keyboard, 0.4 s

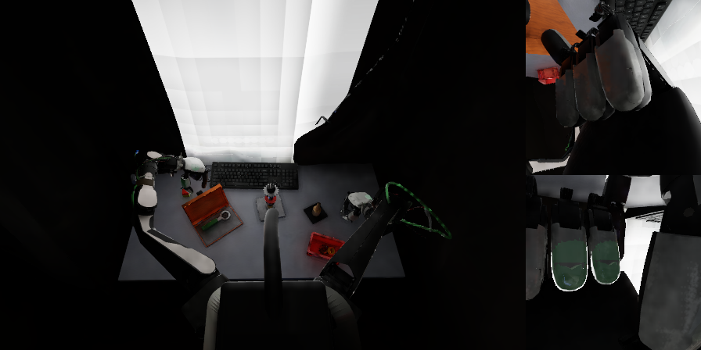R 398 1155 552, -67 74 4, -6 0 -100, 30, tips 37 97 76, 40 45 84, 18 74 8, 34 71 -5, 48 69 -18. L -296 1040 617, 32 70 -64, 77 20 60, 42, tips 28 -103 90, 32 -38 97, 16 -73 20, 28 -76 2, 48 -71 -4. Camera 1170, 0 83 55, 100 0 0

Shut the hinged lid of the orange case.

R> x12 L> f1 w1 e1 z6
